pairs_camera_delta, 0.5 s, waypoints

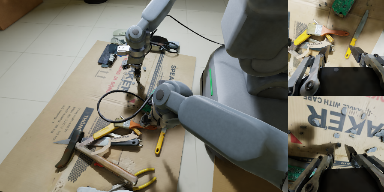R -34 -95 960, 0 54 84, 1 -84 54, 30. L 27 126 676, -16 40 90, 99 7 15, 58. Camera 729, 0 -61 -79

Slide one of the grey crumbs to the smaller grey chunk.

R: position x=+1 y=+0 z=+0 rotation rx=-0.1 ry=+0.2 rz=+0.1 grip=-1 | L: position x=+37 y=+28 z=+17 rotation rx=-10.5 ry=+13.4 rz=+10.1 grip=-11
